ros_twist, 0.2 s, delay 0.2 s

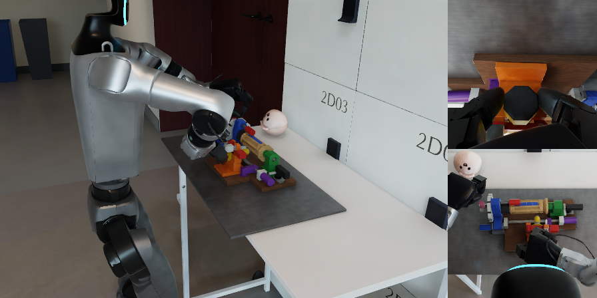R 264 -3 61, 60 4 -80, -8 100 0, 33, tips -16 64 128, -16 105 125, -50 44 59. L 402 168 106, 40 -32 -86, 65 -56 51, 0, tips 5 81 118, 7 87 124, 46 41 54. Camera -90 -920 514, 34 85 -40, 93 -37 1

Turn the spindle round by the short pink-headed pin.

right_twist: {linear: {x: 0.000, y: 0.000, z: 0.000}, angular: {x: 0.00, y: 0.00, z: 0.00}}
right_gripper: {position: 0.000}
right_thumb: {thumb_x: 0.000, thumb_y: 0.000, thumb_z: 0.000}
right_index: {index_x: 0.000, index_y: 0.000, index_z: 0.000}
right_middle: {middle_x: 0.000, middle_y: 0.000, middle_z: 0.000}
left_twist: {linear: {x: -0.003, y: -0.011, z: -0.025}, angular: {x: 0.00, y: 0.00, z: 0.00}}
left_gripper: {position: 0.000}
left_thumb: {thumb_x: 0.000, thumb_y: 0.000, thumb_z: 0.000}
left_index: {index_x: 0.000, index_y: 0.000, index_z: 0.000}
left_middle: {middle_x: 0.000, middle_y: 0.000, middle_z: 0.000}
